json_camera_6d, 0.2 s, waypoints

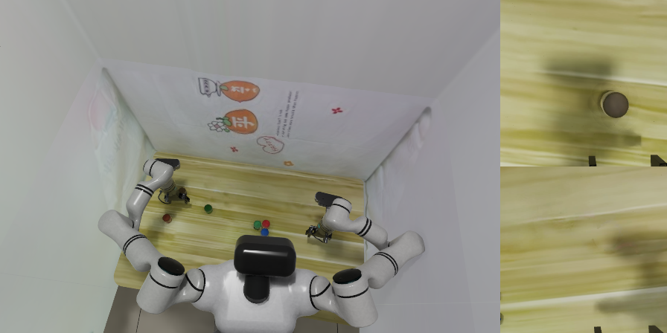R 264 275 1164, 0 44 90, 97 21 -10, 56. L -308 147 1262, 0 43 90, 100 3 -1, 64. Camera 1280, 0 -43 -90
{"right": {"position": [0.264, 0.275, 1.164], "rotation": [0.235, -0.875, 0.423, 0.972, 0.212, -0.102], "gripper": 0.056}, "left": {"position": [-0.308, 0.147, 1.262], "rotation": [0.036, -0.904, 0.427, 0.999, 0.034, -0.013], "gripper": 0.064}}

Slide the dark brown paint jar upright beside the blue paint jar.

{"right": {"position": [0.264, 0.275, 1.164], "rotation": [0.236, -0.875, 0.422, 0.972, 0.212, -0.103], "gripper": 0.056}, "left": {"position": [-0.299, 0.142, 1.269], "rotation": [-0.137, -0.896, 0.423, 0.991, -0.126, 0.056], "gripper": 0.064}}
